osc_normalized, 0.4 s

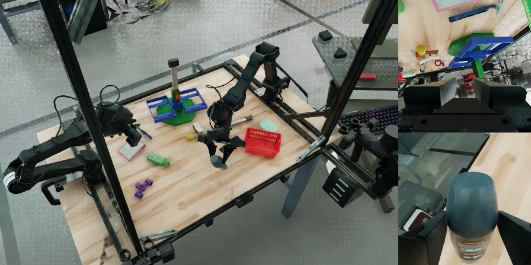R -238 30 107, -59 56 -58, 80 49 -34, 45. L 67 230 153, 29 -82 -49, 95 20 22, 23. Camera -791 462 1036, 57 -36 -74, -53 -85 0

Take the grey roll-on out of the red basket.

[0.007, -0.115, -0.011, -0.297, -0.044, -0.320, 1.00, 0.000, 0.000, 0.000, 0.000, 0.000, 0.000, 0.43]
